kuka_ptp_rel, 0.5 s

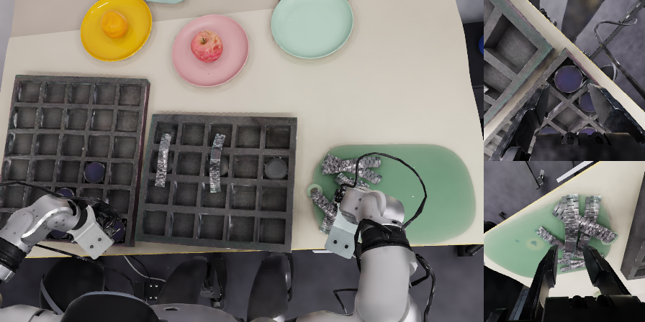R joints -110 -90 125 8 -26 -49 34, 230 -295 57, 5 -5 -100, 38 92 -3, 36. L joints -62 94 -69 -13 -2 -27 -70, 189 223 53, -14 -11 -98, -68 73 1, 58. Camera 147 -203 867, 22 16 -96, 2 -99 -16

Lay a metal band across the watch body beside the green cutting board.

R: PTP_REL {A1 5.34, A2 2.29, A3 0.68, A4 -0.95, A5 -1.74, A6 6.51, A7 -4.11}
R: GRIP(37.0)
